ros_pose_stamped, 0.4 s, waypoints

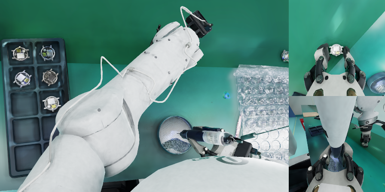R 187 -163 121, 53 85 -6, 85 -53 6, 29. L 438 -164 12, 26 -33 -90, -79 -61 0, 43. Camera 144 205 865, 18 -30 -94, -6 -95 30
right_pose: {position: {x: 0.1870, y: -0.1628, z: 0.1205}, orientation: {x: -0.628, y: -0.371, z: -0.608, w: 0.314}}
right_gripper: {position: 0.0288}
left_pose: {position: {x: 0.4377, y: -0.1641, z: 0.0122}, orientation: {x: 0.877, y: -0.429, z: 0.197, w: 0.094}}
left_gripper: {position: 0.0425}

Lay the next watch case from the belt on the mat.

right_pose: {position: {x: 0.1869, y: -0.1630, z: 0.1205}, orientation: {x: -0.628, y: -0.371, z: -0.608, w: 0.314}}
right_gripper: {position: 0.0000}
left_pose: {position: {x: 0.4230, y: -0.1461, z: 0.0394}, orientation: {x: 0.898, y: -0.383, z: 0.200, w: 0.085}}
left_gripper: {position: 0.0000}
